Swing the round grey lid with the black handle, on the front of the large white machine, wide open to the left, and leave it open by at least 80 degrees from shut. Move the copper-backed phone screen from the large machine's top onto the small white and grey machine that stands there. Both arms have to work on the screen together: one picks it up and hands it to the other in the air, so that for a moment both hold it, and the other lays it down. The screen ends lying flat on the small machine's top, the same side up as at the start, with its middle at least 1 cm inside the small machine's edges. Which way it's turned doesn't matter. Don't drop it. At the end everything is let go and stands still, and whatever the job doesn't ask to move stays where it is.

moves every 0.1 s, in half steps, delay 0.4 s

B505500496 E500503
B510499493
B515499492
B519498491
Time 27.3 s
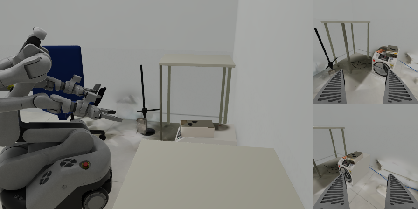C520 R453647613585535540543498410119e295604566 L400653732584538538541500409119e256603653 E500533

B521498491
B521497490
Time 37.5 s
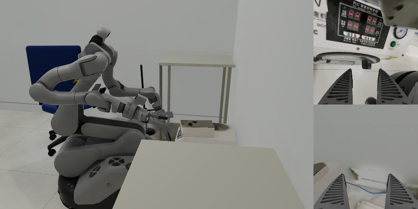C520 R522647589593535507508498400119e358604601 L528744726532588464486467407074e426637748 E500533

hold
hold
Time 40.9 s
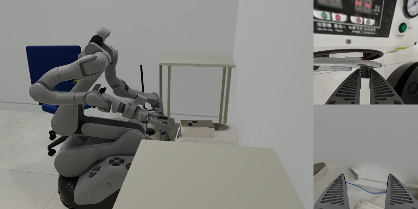C520 R522647589593535507509498400119e358604601 L527757723523590463470471409027e436635749 E500533

L458496538510538501500
L462494540510538499500
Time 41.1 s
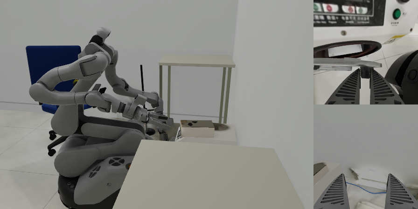C520 R522647589593535507509498400119e358604601 L522757726518592464459474413027e436633753 E500533

L464494542510540499500
L466496544510540499500
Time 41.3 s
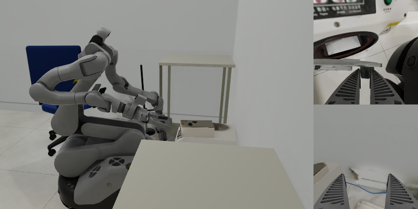C520 R522647589593535507509498400119e358604601 L517757729512593465447477418028e437630756 E500533

L469496546510540497500
L471496549508538496500
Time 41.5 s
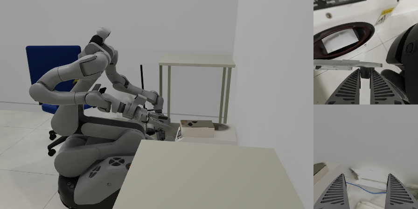C520 R522647589593535507509498400119e358604601 L513757733508594468437480425028e437627759 E500533

L473496551508538496500e513462527
L475498555510538497500e517460525
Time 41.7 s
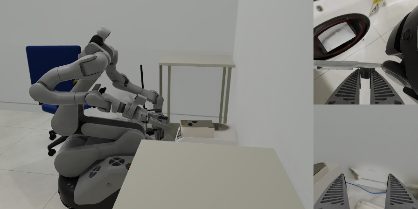C520 R522647589593535507508498400119e358604601 L509757738504596471427483434028e437624761 E500533

L481496557510538497500
L483496559510538495500
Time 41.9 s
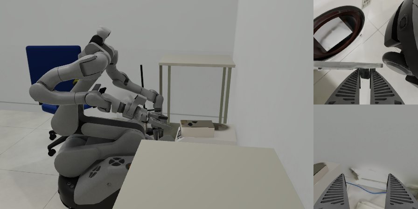C520 R522647589593535507508498400119e358604601 L507757742502596474419486443028e438622763 E500533

L489496560508538494500
L491496560508538494500
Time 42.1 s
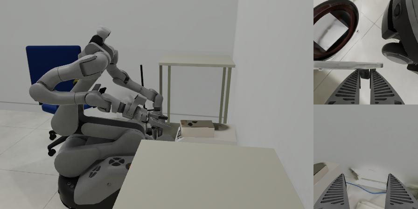C520 R522647589593535507508498400119e358604601 L504757747500597477412489454028e439619765 E500533

L497496560508538492500
L499498562508538492500
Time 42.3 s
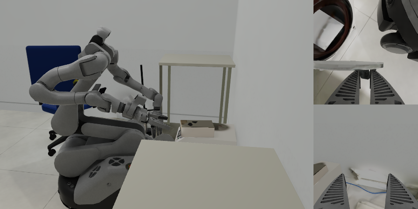C520 R522647589593535507508498400119e358604601 L503757752499598480406492466028e441616767 E500533

L503498562508538492500
L507496562508538490500
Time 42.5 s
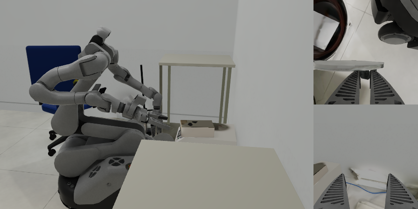C520 R522647589593535507508498400119e358604601 L502757758498599483403495478028e442614768 E500533

L509496555506532492500
L512496547504528492500
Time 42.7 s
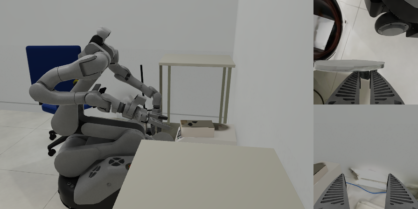C520 R522647589593535507508498400119e358604601 L502757763499599486400498491028e443612769 E500533

L510496535504520494500
L507496524502512496500
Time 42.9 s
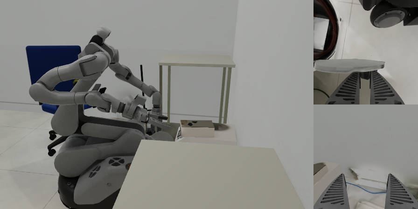C520 R522647589593535507508498400119e358604601 L502757769500599489400501505028e445611769 E500533

L505496514500506498500
L504498510
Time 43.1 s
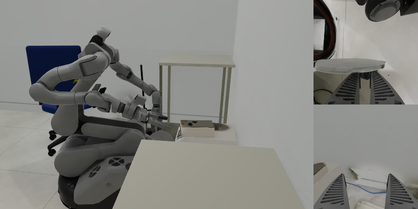C520 R522647589593535507508498400119e358604601 L503757773502600490401504515028e446610769 E500533

L502498508
L502498506
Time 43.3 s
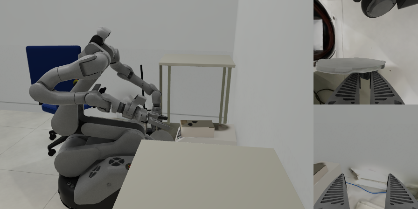C520 R522647589593535507508498400119e358604601 L504757776503600491402505521028e448609769 E500533

L502498506
L502498506
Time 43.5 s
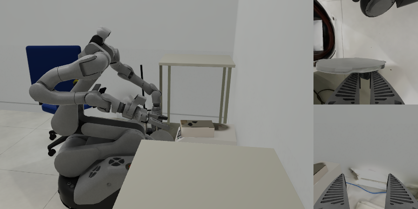C520 R522647589593535507508498400119e358604601 L504757776504600491403506523028e449609769 E500533

L502498506
L502498504
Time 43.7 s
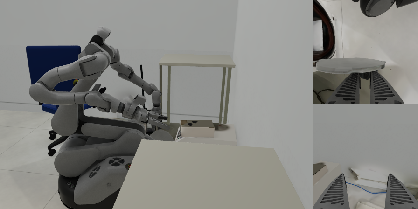C520 R522647589593535507508498400119e358604601 L504757776504600491403506523028e449609769 E500533

L502498504
hold
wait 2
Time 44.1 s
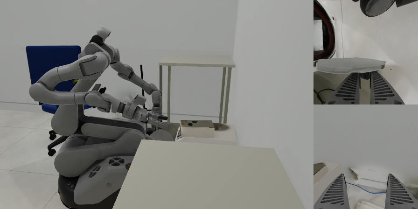C520 R522647589593535507508498400119e358604601 L505756777504600491403506523028e449609769 E500533

hold
L500500500500500500523
L500500500500500500523
L498500498500500500516
hold
L498500496
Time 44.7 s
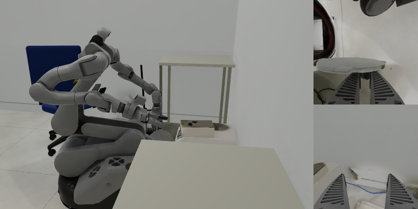C520 R522647589593535507508498400119e358604601 L505756777504600491403506523031e449609769 E500533

hold
hold
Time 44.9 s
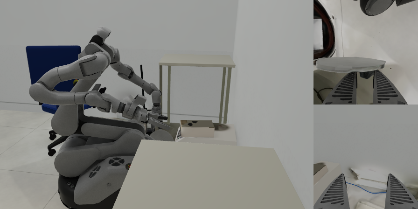C520 R522647589593535507508498400119e358604601 L505756778504600492403506523048e449609769 E500533

L500490498
L502480498
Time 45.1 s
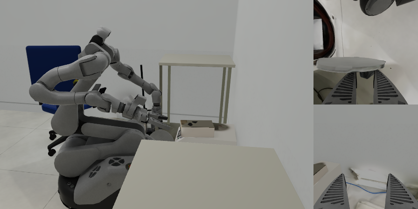C520 R522647589593535507508498400119e358604601 L505756778504600492403506523050e449609769 E500533

L500458502500500502511
L498440502500498502511
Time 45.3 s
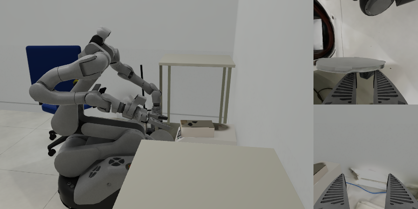C520 R522647589593535507508498400119e358604601 L504756777504600492403505523050e449609769 E500533

L502418510498494502516
L501408516494490504512
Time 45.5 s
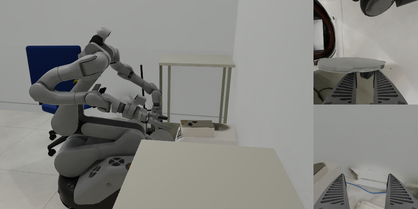C520 R522647589593535507508498400119e358604601 L505755777504600491403506523050e448608769 E500533

L509396522492484506517
L513390523490482506512
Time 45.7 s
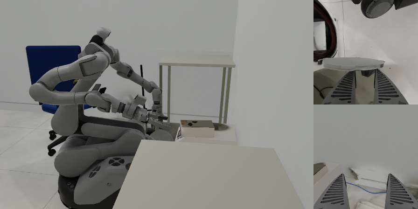C520 R522647589593535507508498400119e358604601 L505750777504600491403506523056e446605771 E500533

L517390525490480506516
L517394525490482506511
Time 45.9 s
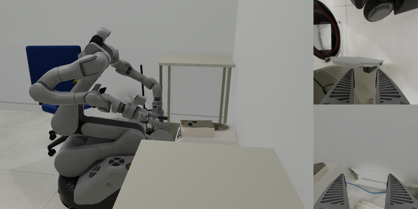C520 R522647589593535507508498400119e358604601 L506741777503599489402505519066e444600774 E500533

L515420519494486502509
L513446515496490500505
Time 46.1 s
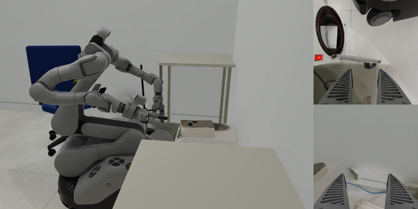C520 R522647589593535507508498400119e358604601 L507731779502599485401504513076e443595775 E500533

L502478506
L502492504
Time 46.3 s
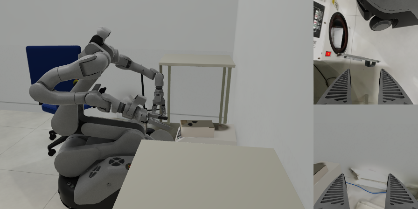C520 R522647589593535507508498400119e358604601 L508720781501598481400502506085e442590777 E500533

L504496498
L504498498
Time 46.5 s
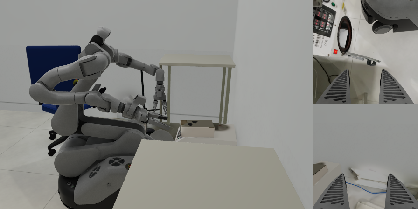C520 R522647589593535507508498400119e358604601 L510713783502598479400502502090e442587777 E500533

hold
hold
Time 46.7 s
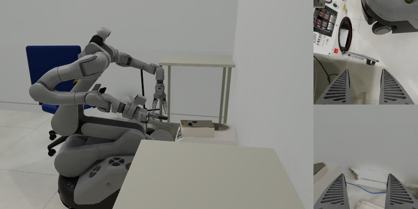C520 R522647589593535507508498400119e358604601 L510711783501598479400501500091e442586777 E500533

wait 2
L506500494e500500500
L523500481494496496500e504502500
L550498462489488489500e506506498
L583494446483482481500e510508498
L604490431479476479500e516510497
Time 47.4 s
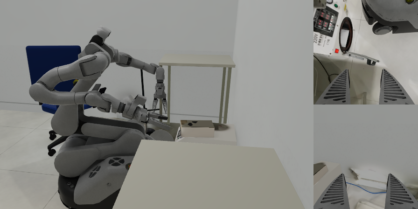C520 R522647589593535507508498400119e358604601 L511711783502598479400502500091e442586777 E500533

L626480424475472477500e522512495
L644470421473466475500e526514493
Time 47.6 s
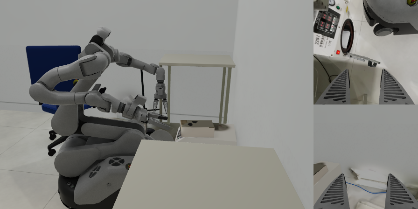C520 R522647589593535507508498400119e358604601 L513711781504597476400503498091e443587777 E500533

L660458424469460474500e530514491
L664452430467458476500e537512490
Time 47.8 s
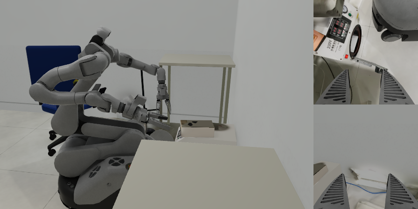C520 R522647589593535507508498400119e358604601 L522710775512595470401509490091e444588777 E500533

L669446440467454478500e543510486
L671444452469450480500e545506486
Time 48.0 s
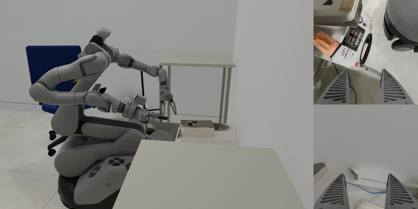C520 R522647589593535507508498400119e358604601 L534709767523590464404516478091e446589776 E500533

L660448462471448487500e549502484
L648454469472450493500e553498483
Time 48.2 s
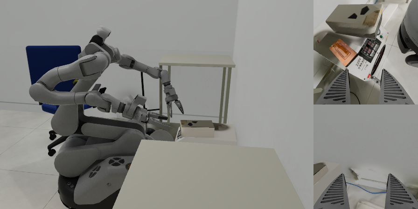C520 R522647589593535507508498400119e358604601 L549705759536584458409520463091e450590775 E500533

L631464476474450499500e557492479
L615476482478450503500e557488477
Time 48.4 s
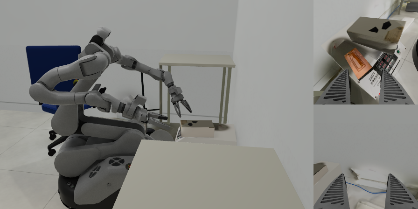C520 R522647589593535507508498400119e358604601 L566701753548576456419520445091e454592774 E500533

L595486487482454509500e557482477
L571496483485458515500e559476473
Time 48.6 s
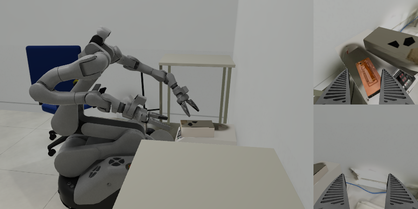C520 R522647589593535507508498400119e358604601 L580697750559569458431516429091e459592772 E500533

L551506486489462519500e557470473
L531508486495466524500e553466473
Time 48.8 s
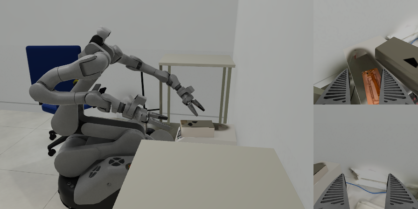C520 R522647589593535507508498400119e358604601 L592696748565566464445508417091e464592770 E500533

L513510489499470526500e549462472
L493514490503474526500e545460472
